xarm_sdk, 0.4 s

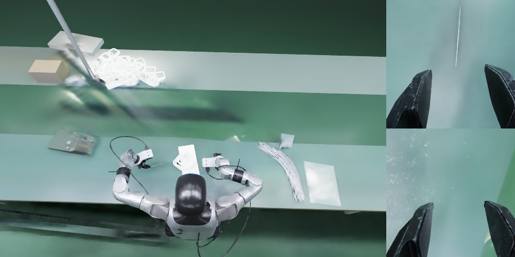R 312 -125 78, 48 13 -87, 86 11 50, 44. L 282 265 61, 16 -42 -89, -93 -37 2, 45. Camera -150 6 1191, 51 0 -86, 3 -100 1
right.set_servo_cartesian([312.1, -125.1, 78.3, 150.2, -3.4, 99.1])
right.set_gripper_position(460)
left.set_servo_cartesian([281.6, 265.4, 61.5, 179.0, -26.9, -67.7])
left.set_gripper_position(461)

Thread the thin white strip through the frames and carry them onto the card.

right.set_servo_cartesian([308.7, -132.1, 89.3, 150.6, -4.0, 99.1])
right.set_gripper_position(465)
left.set_servo_cartesian([281.1, 271.1, 73.7, 179.2, -27.5, -67.5])
left.set_gripper_position(465)
